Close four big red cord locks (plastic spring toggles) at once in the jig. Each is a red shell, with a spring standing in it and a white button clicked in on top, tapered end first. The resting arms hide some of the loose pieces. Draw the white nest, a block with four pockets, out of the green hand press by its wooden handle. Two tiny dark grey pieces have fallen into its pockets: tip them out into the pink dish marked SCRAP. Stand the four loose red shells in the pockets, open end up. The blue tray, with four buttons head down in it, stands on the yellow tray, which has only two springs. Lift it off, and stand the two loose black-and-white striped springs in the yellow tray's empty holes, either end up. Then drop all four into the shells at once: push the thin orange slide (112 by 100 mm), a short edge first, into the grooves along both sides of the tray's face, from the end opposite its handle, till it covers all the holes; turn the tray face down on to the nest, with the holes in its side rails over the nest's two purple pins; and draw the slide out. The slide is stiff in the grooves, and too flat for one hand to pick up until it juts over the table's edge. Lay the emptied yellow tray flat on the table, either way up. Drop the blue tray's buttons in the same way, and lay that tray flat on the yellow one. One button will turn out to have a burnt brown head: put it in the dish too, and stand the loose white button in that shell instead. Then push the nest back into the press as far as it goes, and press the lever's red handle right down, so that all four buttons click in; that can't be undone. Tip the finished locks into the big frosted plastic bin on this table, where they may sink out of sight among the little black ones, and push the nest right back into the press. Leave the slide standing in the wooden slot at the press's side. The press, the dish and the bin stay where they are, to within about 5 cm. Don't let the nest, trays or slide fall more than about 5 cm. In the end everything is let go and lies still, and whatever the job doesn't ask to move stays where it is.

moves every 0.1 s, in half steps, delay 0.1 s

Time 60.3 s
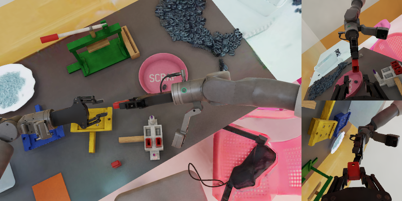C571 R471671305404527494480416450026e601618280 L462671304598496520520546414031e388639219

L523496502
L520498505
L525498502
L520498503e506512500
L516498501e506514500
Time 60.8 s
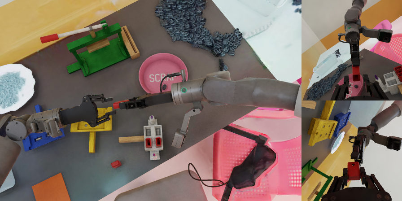C571 R471671305404527494480416450026e601618280 L467671305598496520520546414031e388639220

L514496503
L516498503
L516498501
L513498500
L506500500500502500468
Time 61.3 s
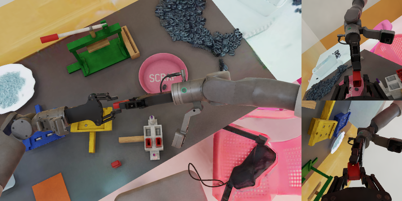C571 R471671305404527494480416450026e601618280 L470671306598496520520546414031e389641220

L502500501500500500468
L497500501500500500480
L497500501500500500485
L497500501500500500485
L497500501500500500485
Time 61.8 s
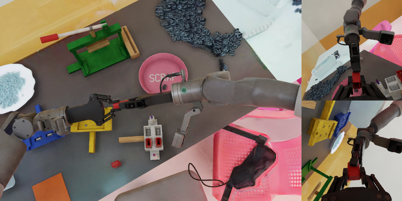C571 R471671305404527494480416450026e601618280 L471671305598496519519546413016e390641221

hold
hold
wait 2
R500500500500500500516
R500500500500500500516
R500500500500500500514
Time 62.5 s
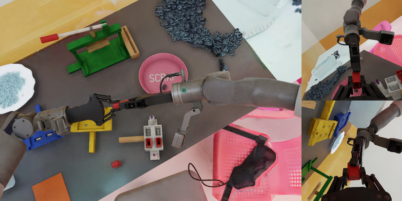C571 R471671305404527494480416450037e601618279 L471671306598496519519546413016e390641221

hold
hold
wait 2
R523492502
R547486504
R548470521
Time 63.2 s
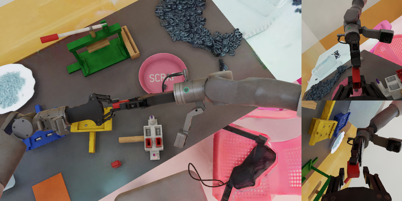C571 R475670306404527494480416450040e603617278 L471671306598496519519546413016e390641221

R538456537
R520462534
R498462537 L503502499502502505490
R481456542 L505506498505504510490
R473444552 L508506496506506513490
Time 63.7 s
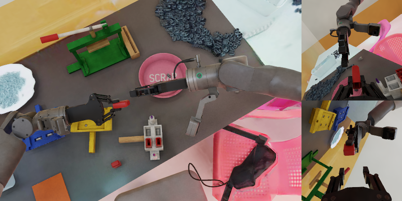C571 R479662312404527494480416451040e606614276 L471671306598498518517548414016e389641221

R483462536 L505504498504504508490e501504498
R484462533 L508508494509506516490e500500500
R481456536 L514514490514512526490
R485464526e488504511 L516510491517514531490
R494486511e497508503 L515508493517514531490
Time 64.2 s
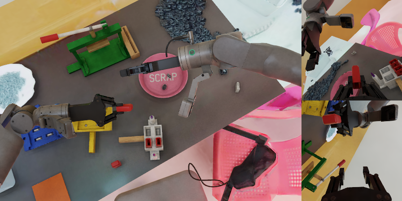C571 R474650322404526494480416449040e601612280 L473674304598516511499558418016e389638222

L516510491517514531490
L516512491517514531490
L518510489517516531490
L518510489517516531490
L518510489517514531490
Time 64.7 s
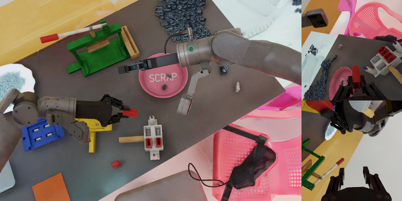C571 R474650322404526494480416450040e601613280 L476678301592540504474565428016e389633225

L518510489517514531490
L519510488517516531490
L519510488517516531490e507488515
L517512489517516531490e509490516
L518508489517514531490
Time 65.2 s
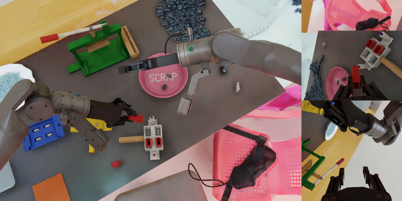C571 R474651322404527494480416450040e601613280 L480682299575567500445562444016e390627229

L518508489517514531490
L519512488517516531490
L517514489516516533490
L517514489516516533490
L514512490517516531490
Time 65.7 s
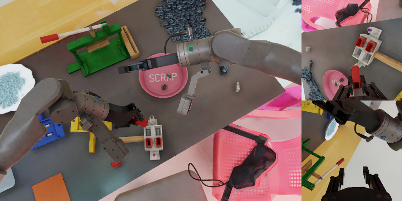C571 R474651322404527494480416450040e601613280 L484685297552585504422549461016e394622235

L514514490515516531490
L513516492516516533490
L513516492516516533490e534456537
L511516491517516531490e536448536
L506516494518516534490
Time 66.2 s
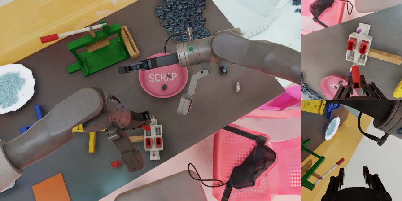C571 R474651322404527494480416450040e601613280 L486689295527595512407530478016e401615243

L506518494515514531490
L508516494512512525490
L506514496510510520490e540452525
L506512496510510520490e545442524
L497512501512510525490
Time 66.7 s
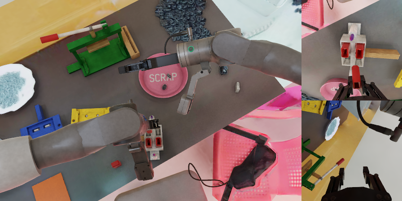C571 R474651322404527494480416450040e601613280 L488693294508597521401510489016e410606250

L498508499507508515490
L501506498502504507490e523468506
L499504502502502505490e524464504
L496502505506502508490
L497504501504502508490
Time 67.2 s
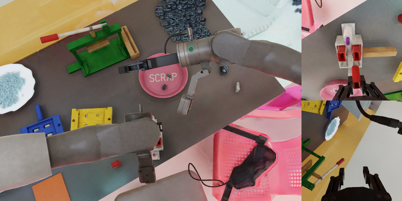C571 R474651322404527494480416450040e601613280 L488695294500597525400502493016e417599252

hold
Le508488501
Le504488499
hold
hold
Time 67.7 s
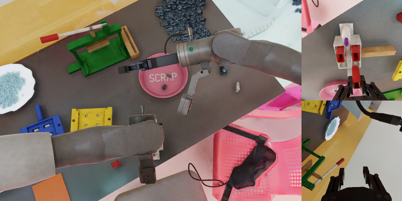C571 R474651322404527494480416450040e601613280 L488695294498597525400500494016e419597253

hold
L498512499501500498490
L496524499
L494522494
L498520495
L501518498
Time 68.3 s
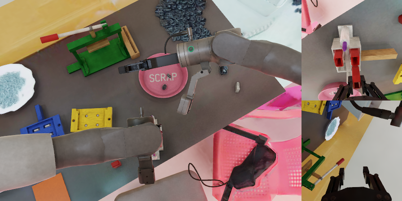C571 R474651322404527494480416450040e601613280 L487698293499597526400500494016e419599253

L501520498e506500502
L500518500e506498502
L497516501
L497514501
L500516500
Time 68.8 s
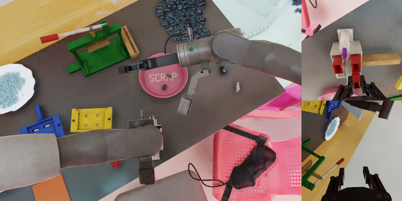C571 R474651322404527494480416450040e601613280 L487702293499597526400500494016e420600254

L500510500
L500506500
hold
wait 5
L500500500501500498514
L500500500501500498508
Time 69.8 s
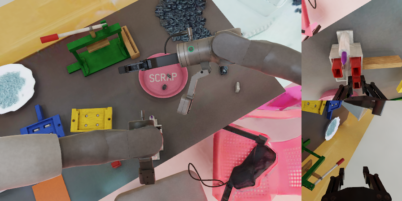C571 R474651322404527494480416450040e601613280 L487704294499597526400501494016e420601254

L499500497500500500506
hold
hold
hold
L499478497
L500454500
